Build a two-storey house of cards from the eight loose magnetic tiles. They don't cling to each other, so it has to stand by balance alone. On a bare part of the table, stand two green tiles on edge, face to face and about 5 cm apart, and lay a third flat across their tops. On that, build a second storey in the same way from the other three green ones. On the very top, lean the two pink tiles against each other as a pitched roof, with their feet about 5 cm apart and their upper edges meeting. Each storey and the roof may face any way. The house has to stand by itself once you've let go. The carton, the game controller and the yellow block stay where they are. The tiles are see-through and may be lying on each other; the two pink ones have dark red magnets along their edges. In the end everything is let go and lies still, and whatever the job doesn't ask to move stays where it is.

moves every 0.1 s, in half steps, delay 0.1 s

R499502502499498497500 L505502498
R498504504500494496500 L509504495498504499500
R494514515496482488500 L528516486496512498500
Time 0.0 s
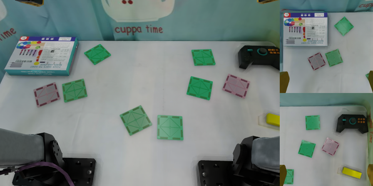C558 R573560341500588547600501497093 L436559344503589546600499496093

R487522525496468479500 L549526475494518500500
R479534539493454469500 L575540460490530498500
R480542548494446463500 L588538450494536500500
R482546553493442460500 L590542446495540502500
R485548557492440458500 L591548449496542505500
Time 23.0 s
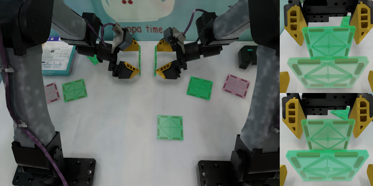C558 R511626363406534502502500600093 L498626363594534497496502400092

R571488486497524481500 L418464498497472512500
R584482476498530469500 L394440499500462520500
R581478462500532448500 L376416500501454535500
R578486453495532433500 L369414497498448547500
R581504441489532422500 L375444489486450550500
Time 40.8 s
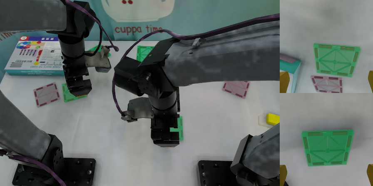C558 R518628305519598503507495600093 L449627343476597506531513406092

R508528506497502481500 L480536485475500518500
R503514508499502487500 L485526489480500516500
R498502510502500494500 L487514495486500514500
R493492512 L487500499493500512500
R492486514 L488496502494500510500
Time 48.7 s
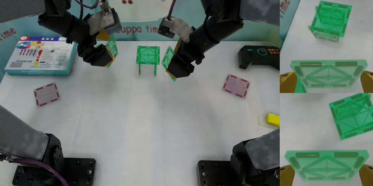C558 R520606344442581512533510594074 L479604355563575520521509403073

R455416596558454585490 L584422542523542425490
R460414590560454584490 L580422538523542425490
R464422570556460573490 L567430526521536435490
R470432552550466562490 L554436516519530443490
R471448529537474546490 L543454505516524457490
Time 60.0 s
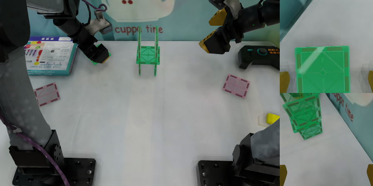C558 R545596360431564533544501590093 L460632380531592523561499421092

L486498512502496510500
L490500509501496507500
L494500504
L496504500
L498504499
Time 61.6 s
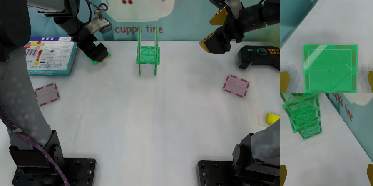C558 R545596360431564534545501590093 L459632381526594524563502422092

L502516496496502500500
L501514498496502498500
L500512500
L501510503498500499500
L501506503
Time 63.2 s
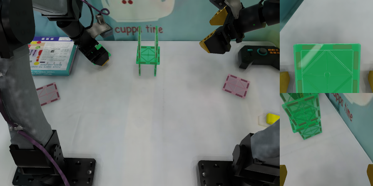C558 R545596360431564534545501590093 L459636380526594520563500422083

L500500500498500499460
L501500498498500499460
L501500498498502499460
hold
hold
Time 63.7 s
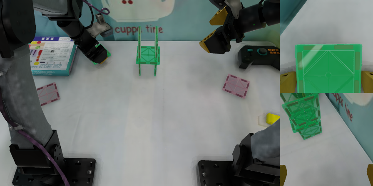C558 R545596360431564534545501590093 L459636381526594520563500422073

L502494496501500498490
L502488496
L502464494507502499490
L503440493512502498490
L508394486518508499490
L513350479524512499490
L530316465528522501490
L543306453526530500490
L569322444520540500490
L584340440514546502490
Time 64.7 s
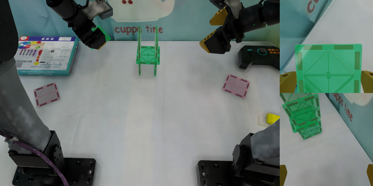C558 R545596360431564534545501590093 L464607378528591532554513417073

L614374430506556502490
L634400424497562501490
L650426422490568502490
L657450425485568505490
L626486436481558505490
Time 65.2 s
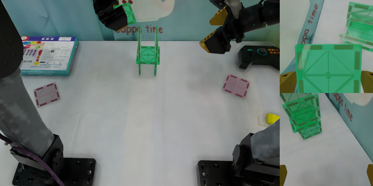C558 R545596360431564534545501590093 L493586371537590524518518403073

L594508442480546507490
L541518454480526507490
L513518469485514505490
L499520476486508503490
L497524481486506503490
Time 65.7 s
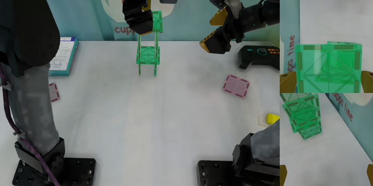C558 R545596360431564534545501590093 L505590366535593509500510400073

L498522484487506501490
L498516484489504500490
L500504485493504497490
L500496485494504498490
L500496485494504498490
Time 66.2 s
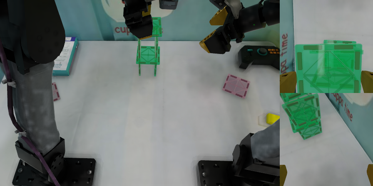C558 R545596360431564534545501590093 L505594365533594505499506400073

L500496485494504498490
L499496487495504496490
L499496487495504496490
L499496487497504497490
L498496488
L498496488
L498496488
L498496488
L498496488
L498496488
L498496488
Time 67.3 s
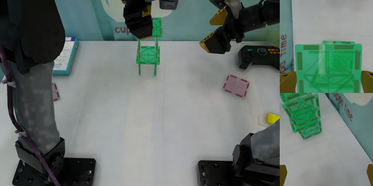C558 R545596360431564534545501590093 L506594365534594504498505400073

L498498490
L497498492
L496498494
L496496494
L498496495
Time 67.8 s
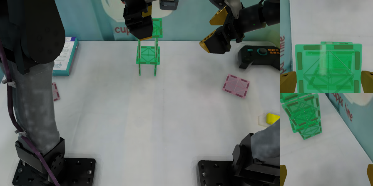C558 R545596360431564534545501589093 L506594364535594502497504400073

L498498495
L498496495
L497496497
L495496496
L497496497
L497496497
L497502497497500501490
L497508497
L497510497
L499514497497500503490
L499518497
L500518500
L497518501497500503490
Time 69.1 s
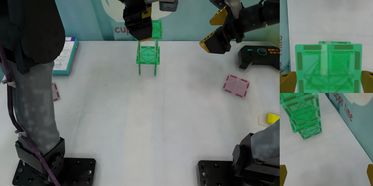C558 R545596360431564534545501589093 L505595363534594501497502400073

L498516504
L498514504
L501514503
L501514503
L500514504
L498514504
L498514504
L498514504
L500514504
L501514503
L501512503
L499512502
L498512504
L498512504
L501512503
L501512503
L501512503
L498512504
L498512504
L498510504
L501510503
L501508503
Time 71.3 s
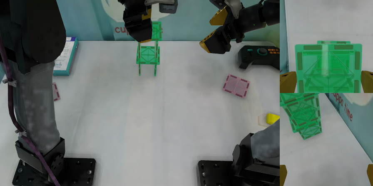C558 R545596360431564534545501589093 L505596363534594500496501400073

L501508503
L499508502
L498508504
L498510504
L499512502497498501490
L501512503
L501512503
L501512503497498501520
L499508502499498502520
L499508502499498502518
L499508502
L499508502
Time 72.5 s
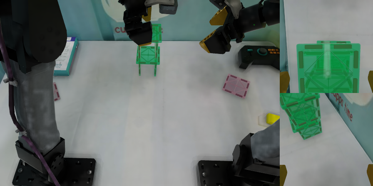C558 R545596360431564534545501589093 L505596363533594500496501400092

L499508502
L499508502
L498508504
R503502499498502499500 L498502504
R503502497496504498500 L498496504502498501500
R514506493487516495500 L495478502505496498500
R524510488479528493500 L491460501510494496500
R536516482470544490500 L465456496510482496500
R545524475463554489500 L441452491510470498500
R549534471459560489500 L403460488507450499500
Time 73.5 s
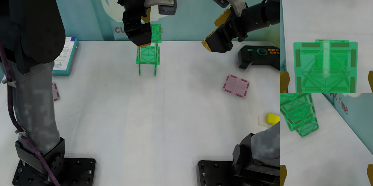C558 R549596359439570537558507581093 L502596361533595499500499400092

R553540472456564490500 L382468492508436501500
R555544471456568492500 L369486491505426504500
R555546471456570492500 L369494497507424505500
R556550469458572491500 L373500499508422506500
R555550471458572491500 L374502500510420506500
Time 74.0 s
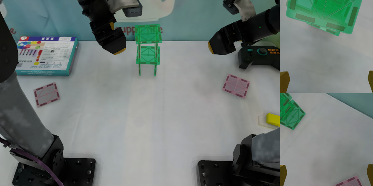C558 R558602354457582538584520550093 L478598354529596505541493409092

R558554470459572489500 L379504499510420508500
R559556473459574489500 L383506501511420509500
R561564469460574488500 L385510500511420509500
R561568469458574487500 L389514497511420509500
R561576469459576485500 L393516497510420508500
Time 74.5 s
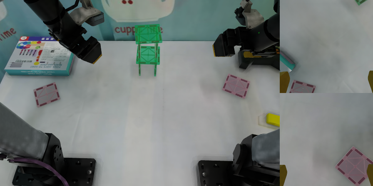C558 R566609349476592532597523508093 L456604348521597513579491439092

R562582470457576484500 L397518498509422510500
R560586466457574484500 L401522498508424512500
R559582468460572481500 L404526497506424511500
R550570473466558482500 L409528495506426511500
R542560478473546482500 L411530495505426513500
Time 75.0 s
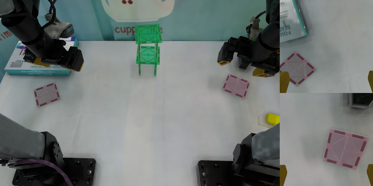C558 R574621345492598517592514464093 L440613343512598513598490481092

R530556484478530486500 L414530494503428514500
R524554490479520489500 L416532493503428514500
R518556492479512493500 L419536492500430515500
R515554495481508494500 L422542489496432514500
R514540502485504494500 L435538495496444514500
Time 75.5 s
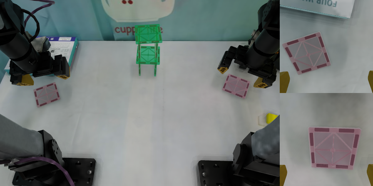C558 R576629342494600504588507453093 L428621338506599511597492522092

R517528507492504492500 L444532498496454514500
R518516510495502491500 L459528505495470511500
R517510511498502490500 L468530508494480510500
R518510510498502490500 L473534508490488509500
R517512507498502490500 L475532509490492509500
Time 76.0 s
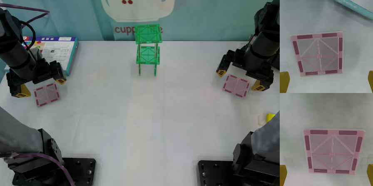C558 R576631342494600502588506452093 L425629336505600503592494538092

R515512506498502490500 L474518511494492508500
R515512506498502490500 L472506516500494511500
R515512506497502492500 L472494521504494512500
R515512506497502492500 L471490523505494513500
R513512505497502492500 L471488523507494514500
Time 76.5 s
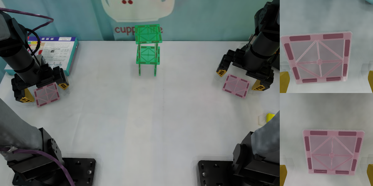C558 R577631342494600502588506452093 L425633335507600498592494539092

R513512505497502492500 L472488521507494514500
R513512505497502492500 L472488521507494514500
R515512506497502492500 L472488521507494514500
R515512506497502492500 L472488521505496513500
R513510505499502493500 L473488519505496513500
R512506507499502493500 L475490518506496511500
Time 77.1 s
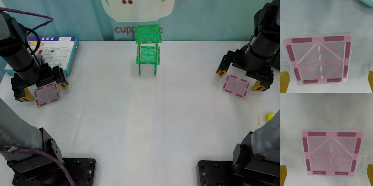C558 R577632342495600501588505452093 L424633336506600499592495540092

R510506506499502493500 L477492514504496510500
R510506506499502493500 L479492513504496510500
R510506506499502493500 L480492511504496510500
R510506506 L480492511505496509500
R508506506 L482492512505496509500
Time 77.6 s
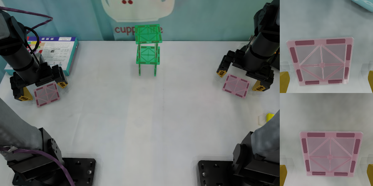C558 R577632342496600501587504451093 L424633336505600499592496540092

R508506506 L482492512503496508500
R508506506 L483492510503496508500
R508506506 L483492510503496508500
R508506506 L482492512503496508500
R508504506 L483492510503496508500
R507502505 L483492510503498508500
R503500503 L483492510503498508500
L482492512503498508500
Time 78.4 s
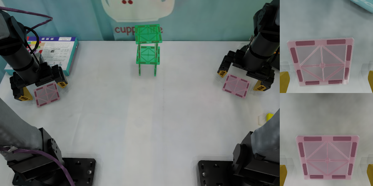C558 R579633343498600501587502451093 L424633336505600499592496540092

L482492512503498508500
L482492512503498508500
L483492510503496508500
R500508500497498501500 L477498508500496511500
R500514500495498502500 L474506504495496511500
R500514500 L475508503495498511500
R500514500495498502500 L479510504494498508500
R498512499495498502500 L482508506495498507500
